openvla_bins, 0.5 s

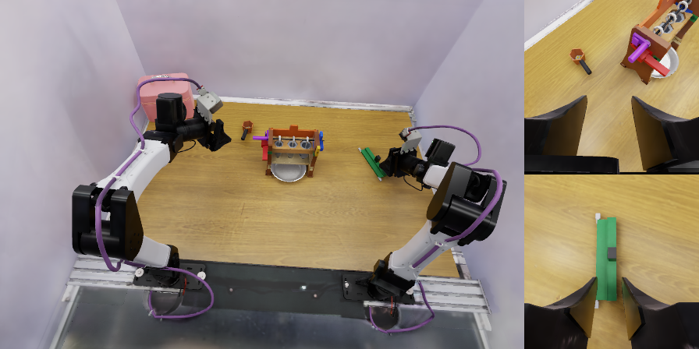R 444 -41 974, -31 -39 86, 94 -26 22, 33. L -123 -131 844, 71 -28 64, 63 66 -41, 58. Camera 843, 2 -54 -84

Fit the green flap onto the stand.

125 125 144 129 130 129 96 128 128 128 128 128 128 171
